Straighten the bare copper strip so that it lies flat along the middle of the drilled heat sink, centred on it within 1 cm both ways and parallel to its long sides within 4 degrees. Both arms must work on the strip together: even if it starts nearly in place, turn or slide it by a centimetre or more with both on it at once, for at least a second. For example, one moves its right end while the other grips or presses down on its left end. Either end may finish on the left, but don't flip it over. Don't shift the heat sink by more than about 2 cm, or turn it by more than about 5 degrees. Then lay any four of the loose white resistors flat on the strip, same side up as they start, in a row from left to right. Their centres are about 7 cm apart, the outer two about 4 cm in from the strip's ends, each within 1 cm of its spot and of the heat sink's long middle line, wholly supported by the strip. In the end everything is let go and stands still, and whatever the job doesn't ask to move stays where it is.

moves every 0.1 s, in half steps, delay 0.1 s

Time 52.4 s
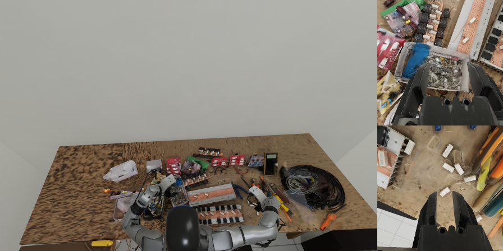C548 R591771331489597523589500545022e573701292 L475747353564567537551498414054e423728306

R502498493518544503500
R499500496520542504500
R499502496520544504500
R501502497520542504500
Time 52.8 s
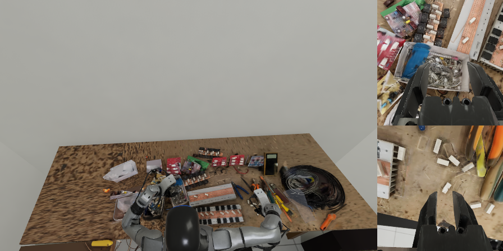C548 R592772329495594534598498520022e573697289 L475747353564567537551498414054e423728306

R499502498520542504500
R503504495518542503500
R503502495511530503500
R503504495511528503500
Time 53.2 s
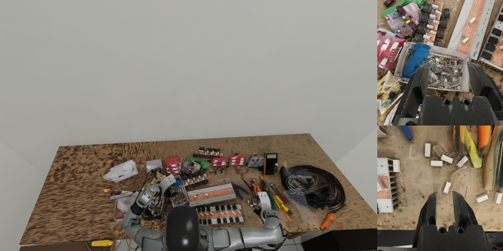C548 R591772328501590543600500498022e572695287 L475747353564567537551498414054e423728306

R506504492513532500500
R505504490511526501500
R504502492508520500500
R506504492506516500500
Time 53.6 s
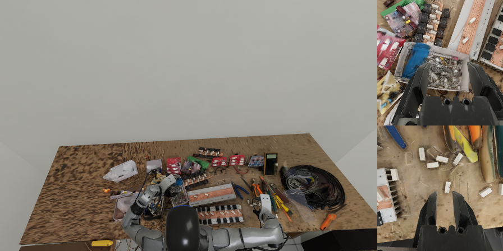C548 R592773328507587548599501485022e572695286 L475747353564567537551498414054e423728306

R504504492502512499500
R504502492500506500500
R500504494
R502502493
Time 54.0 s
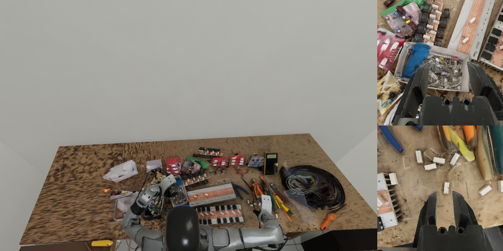C548 R592773327509586549598501480022e572695286 L475747353564567537551498414054e423728306

R502502493
R502502493
R502502493
R503502495
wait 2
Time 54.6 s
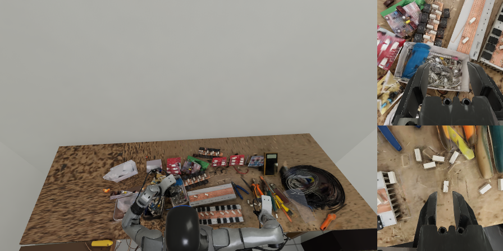C548 R592773327509587549598501480022e573696286 L475747353564567537551498414054e423728306

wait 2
R506516505500506500500
R509528510500512500500
R508524512500510500500
R508518512501506497500
R505518511
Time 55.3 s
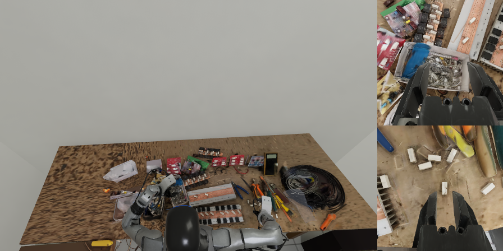C548 R594778328512587548596501473022e573700286 L475747353564567537551498414054e423728306

R503522510502502499500
R503518510
R502514508
R502508508501500497500e501518489
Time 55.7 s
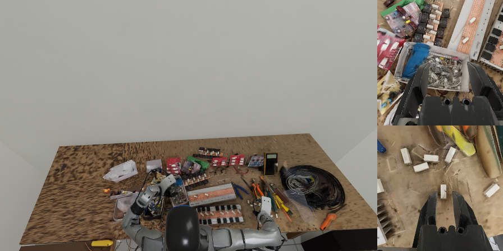C548 R594781328512587548596502472022e574703286 L475747353564567537551498414054e423728306

R500508506e502520487
R497508511
R498502521506496498500
R501504510
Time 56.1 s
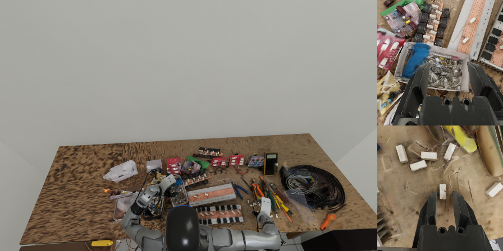C548 R594784328513587547596501471022e574706284 L475747353564567537551498414054e423728306

R500502508501498497493
R496502508500498500493
R494502506500498500488
R495500504500498500489
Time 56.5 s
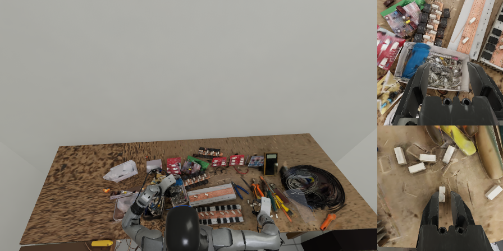C548 R595784329513587547596501471012e574707284 L475747353564567537551498414054e423728306

R495500504500498500491
R495502504500498500494
R497502503500498500495
R496502501501500502495
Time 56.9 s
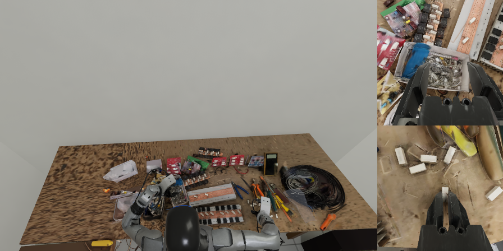C548 R595784329514587548596500472007e574707284 L475747353564567537551498414054e423728306

hold
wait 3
R498478501500496500493
R496456501500490500493
R487424510502480499493
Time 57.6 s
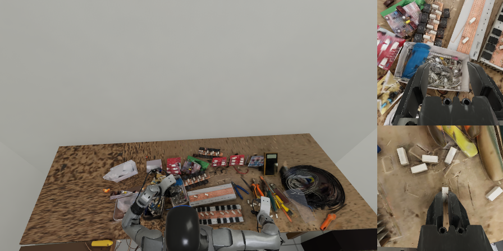C548 R594781328512588546597500474007e573703285 L475747353564567537551498414054e423728306

R474406525504474501493
R452428542504466501493
R431466547503464503493
R445488538503472501493
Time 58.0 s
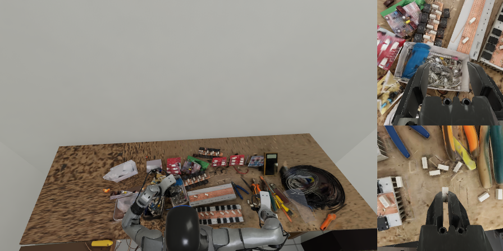C548 R587769333502587549600502491007e572694286 L475747353564567537551498414054e423728306

R449492537501472497493
R444494541501468496493
R447494539501470496493
R449494537501466496493
